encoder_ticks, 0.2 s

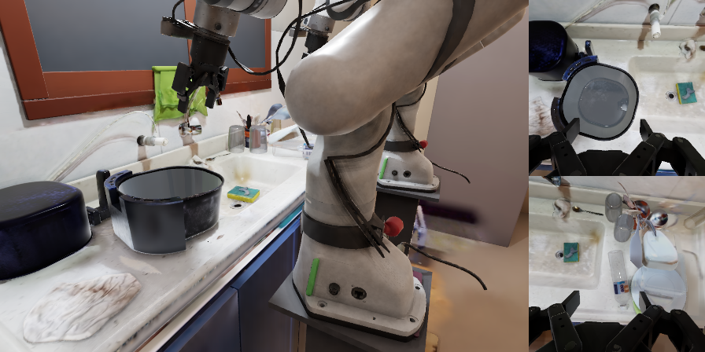R joints -4 -53 -4 -161 -6 126 -9, 354 -357 329, 30 -7 -95, 7 -99 9, 88. L joints -2 -48 -14 -165 -5 138 -12, 373 229 287, 36 3 -93, 3 -100 -2, 88. Camera -123 747 384, 48 -80 -35, -86 -51 -1
2008,1447,2005,217,1979,3479,1947,88,2024,1507,1890,170,1987,3622,1910,88

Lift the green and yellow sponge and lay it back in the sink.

2003,1493,2028,221,1958,3496,1955,88,2016,1596,1836,202,1969,3664,1847,88
